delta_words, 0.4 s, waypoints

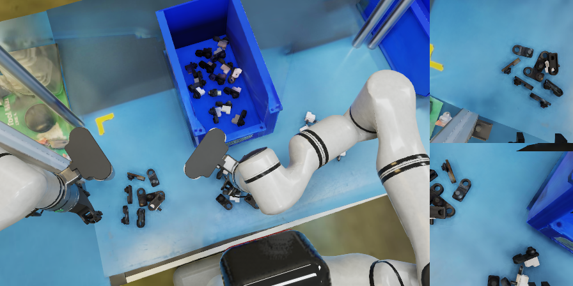R 43 816 154, -9 98 19, 58 -11 81, 9. L -261 758 80, 0 100 0, 59 0 -80, 44. Camera 908, 0 96 27, 100 0 0

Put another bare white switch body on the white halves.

R right 64 up 43 away 22 ccw 12 close 9 L right 0 open 1
